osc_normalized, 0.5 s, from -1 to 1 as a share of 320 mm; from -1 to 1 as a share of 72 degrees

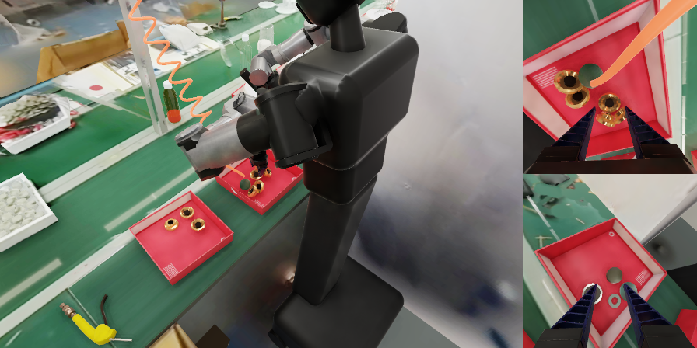R 278 -289 79, -55 -44 -71, -77 60 22, 51. L 256 24 42, 0 0 -100, 94 -35 0, 57. Camera -317 657 942, 44 -51 -73, -74 -67 2

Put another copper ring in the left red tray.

[0.000, 0.000, 0.000, 0.000, 0.000, 0.000, 0.01, 0.002, 0.000, -0.039, 0.000, 0.000, 0.000, -0.13]
